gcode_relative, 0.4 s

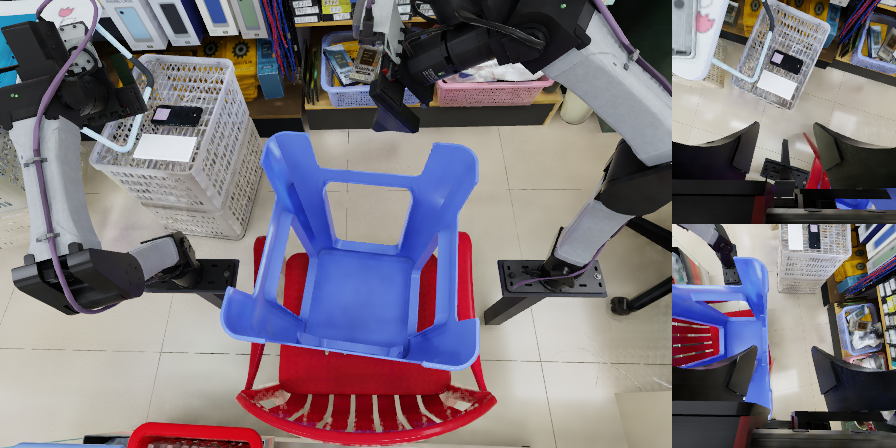R 176 -27 813, 19 76 -62, 98 -16 11, 87. L 246 474 731, 72 22 -65, 29 -96 -1, 86. Camera -255 0 1281, 42 8 -90, 3 -100 -7

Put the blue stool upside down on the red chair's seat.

T1 G91 G1 X0.5 Y0.3 Z-0.8 A-0.2 B-0.1 C-0.1 S86.6
T2 G91 G1 X0.0 Y0.0 Z0.0 A0.0 B0.0 C0.0 S87.0
